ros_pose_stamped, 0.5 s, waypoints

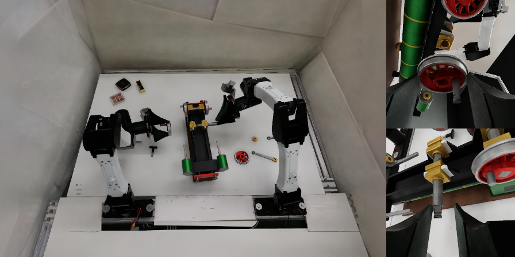R 350 -74 135, -24 94 -25, 88 10 -47, 32. L 319 158 122, 23 -97 -4, 34 4 94, 66. Camera -178 44 953, 51 0 -86, -1 -100 0
right_pose: {position: {x: 0.3501, y: -0.0736, z: 0.1353}, orientation: {x: -0.627, y: -0.483, z: -0.242, w: 0.561}}
right_gripper: {position: 0.0322}
left_pose: {position: {x: 0.3195, y: 0.1581, z: 0.1223}, orientation: {x: 0.692, y: 0.205, z: -0.039, w: 0.691}}
left_gripper: {position: 0.0657}

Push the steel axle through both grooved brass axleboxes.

right_pose: {position: {x: 0.3407, y: -0.0777, z: 0.1345}, orientation: {x: -0.636, y: -0.456, z: -0.214, w: 0.585}}
right_gripper: {position: 0.0321}
left_pose: {position: {x: 0.3193, y: 0.1581, z: 0.1223}, orientation: {x: 0.692, y: 0.205, z: -0.038, w: 0.691}}
left_gripper: {position: 0.0512}
